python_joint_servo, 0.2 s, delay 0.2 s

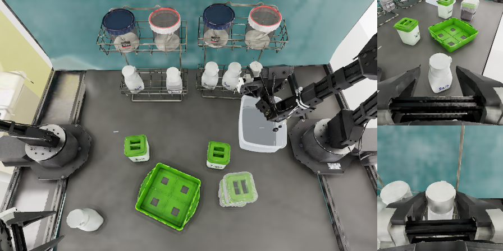R joints -11 5 61 -103 78 156, 246 -234 147, 99 10 -11, 10 -99 1, 38. L joints -97 14 30 49 100 -143, -244 335 143, 47 -81 -34, -87 -49 -2, 59. Camera -258 -1 701, 45 0 -89, -2 -100 -1
right.servo_j([-0.190, 0.092, 1.064, -1.802, 1.353, 2.720])
right.gripper.move(0.038)
left.servo_j([-1.700, 0.237, 0.525, 0.857, 1.748, -2.492])
left.gripper.move(0.059)

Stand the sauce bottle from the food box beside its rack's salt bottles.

right.servo_j([-0.183, 0.097, 1.074, -1.796, 1.354, 2.716])
right.gripper.move(0.059)
left.servo_j([-1.706, 0.245, 0.531, 0.857, 1.742, -2.495])
